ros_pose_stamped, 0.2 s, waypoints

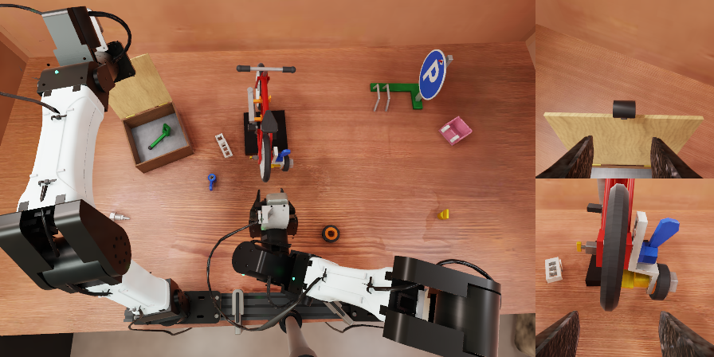R 243 29 121, 97 6 -26, 5 -100 -3, 50. L 512 371 256, 71 29 -64, 38 -93 0, 38. Camera 60 23 786, 32 2 -95, -1 -100 -2
right_pose: {position: {x: 0.2426, y: 0.0290, z: 0.1213}, orientation: {x: -0.792, y: -0.011, z: -0.610, w: 0.028}}
right_gripper: {position: 0.0498}
left_pose: {position: {x: 0.5117, y: 0.3715, z: 0.2562}, orientation: {x: -0.888, y: -0.173, z: -0.417, w: 0.083}}
left_gripper: {position: 0.0375}

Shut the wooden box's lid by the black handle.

right_pose: {position: {x: 0.2427, y: 0.0295, z: 0.1211}, orientation: {x: -0.793, y: -0.005, z: -0.608, w: 0.033}}
right_gripper: {position: 0.0499}
left_pose: {position: {x: 0.5217, y: 0.3812, z: 0.2496}, orientation: {x: -0.887, y: -0.172, z: -0.421, w: 0.080}}
left_gripper: {position: 0.0380}
